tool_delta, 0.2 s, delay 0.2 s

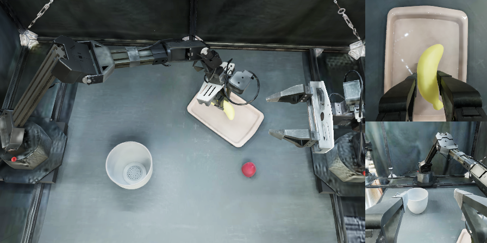R 192 574 275, -100 -4 4, 4 1 100, 67. L 134 844 442, 39 87 -29, -56 -2 -83, 25. Camera 902, 1 91 41, 100 -1 0

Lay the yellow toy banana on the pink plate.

R500500500500500500500 L509495511501502501475
